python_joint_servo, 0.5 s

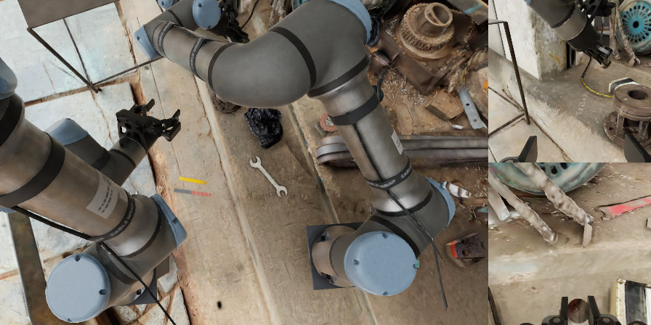R joints -52 -151 -60 -86 52 129, 735 -82 85, 9 -70 -71, -99 -13 1, 21. L joints -53 -112 -144 -146 -34 217, 450 174 158, 83 -42 -37, -45 -89 0, 81. Camera 78 -3 909, 24 -5 -97, -7 -100 4
right.servo_j([-0.905, -2.641, -1.042, -1.501, 0.916, 2.256])
right.gripper.move(0.021)
left.servo_j([-0.920, -1.960, -2.521, -2.547, -0.589, 3.794])
left.gripper.move(0.081)

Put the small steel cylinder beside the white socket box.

right.servo_j([-0.898, -2.783, -0.913, -1.525, 0.942, 2.319])
right.gripper.move(0.004)
